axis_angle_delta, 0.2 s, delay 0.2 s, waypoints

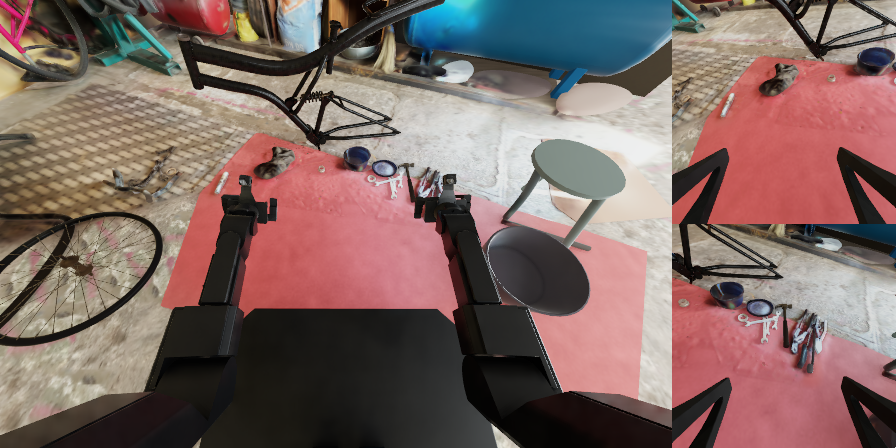R 613 -282 315, 85 -12 -52, -5 -99 16, 99. L 611 276 314, 85 10 -51, 1 -99 -16, 99. Base. Camera 219 26 852, 49 0 -87, 0 -100 0

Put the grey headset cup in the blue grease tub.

right position: 0.0 0.0 -1.2; rotation: 0.98 0.11 0.18 0.6
left position: 0.0 0.0 -1.2; rotation: -0.65 -0.33 0.69 0.7
